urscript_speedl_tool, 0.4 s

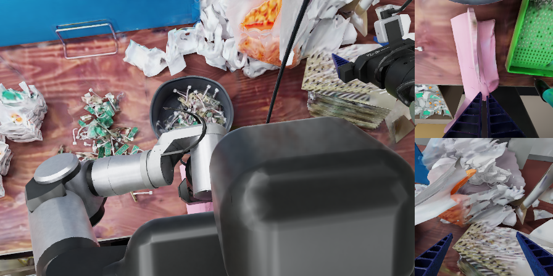R 328 817 444, -31 59 74, 92 -1 40, 103. L 1 959 127, -2 100 -6, 99 2 17, 9. Camera 1049, 0 96 28, 100 0 0

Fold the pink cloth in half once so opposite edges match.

speedl(in_tool([0.000, 0.000, 0.000, 0.00, 0.00, 0.00]), a=5) # right
rq_move(0) # right
speedl(in_tool([0.001, 0.005, -0.003, 0.01, 0.01, 0.01]), a=5) # left
rq_move(182) # left
